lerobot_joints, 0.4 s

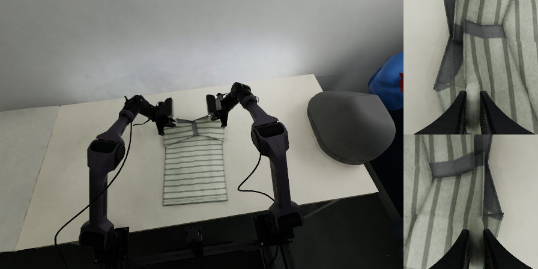R joints 1 136 -112 31 63 -96, 493 -128 86, 12 46 -88, 99 1 14, 12. L joints -16 139 -116 -37 62 94, 484 66 73, 7 -58 -81, -100 1 -9, 12. Camera -121 -36 968, 51 -3 -86, -8 -100 -2
{"right_j1.pos": 1.0, "right_j2.pos": 136.1, "right_j3.pos": -111.8, "right_j4.pos": 30.8, "right_j5.pos": 63.1, "right_j6.pos": -96.0, "right_grip.pos": 12, "left_j1.pos": -16.2, "left_j2.pos": 138.7, "left_j3.pos": -115.6, "left_j4.pos": -37.4, "left_j5.pos": 62.0, "left_j6.pos": 94.1, "left_grip.pos": 12}

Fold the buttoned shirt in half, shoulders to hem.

{"right_j1.pos": 3.9, "right_j2.pos": 112.4, "right_j3.pos": -94.9, "right_j4.pos": 29.0, "right_j5.pos": 64.9, "right_j6.pos": -89.3, "right_grip.pos": 0, "left_j1.pos": -18.7, "left_j2.pos": 115.5, "left_j3.pos": -99.7, "left_j4.pos": -36.3, "left_j5.pos": 63.6, "left_j6.pos": 88.8, "left_grip.pos": 0}
